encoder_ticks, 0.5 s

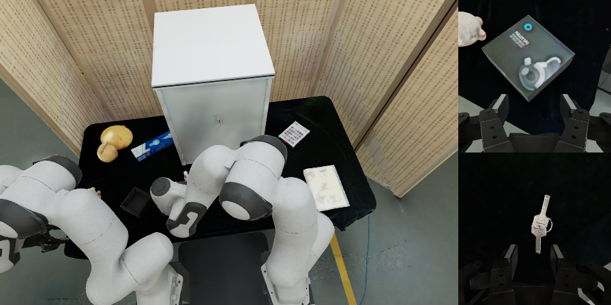R joints 40 19 17 -140 -17 158 61, 245 171 41, 1 1 -100, -55 -83 -2, 37. L joints 31 28 43 -125 -45 110 120, 216 641 79, 27 -49 -83, -88 -48 0, 56. Camera -158 -39 1191, 52 -4 -85, -11 -99 -2
2508,2270,2244,458,1854,3851,2741,37,2397,2368,2533,623,1533,3295,3414,56

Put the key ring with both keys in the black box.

2523,2303,2224,470,1832,3872,2758,37,2397,2368,2533,623,1533,3295,3414,56
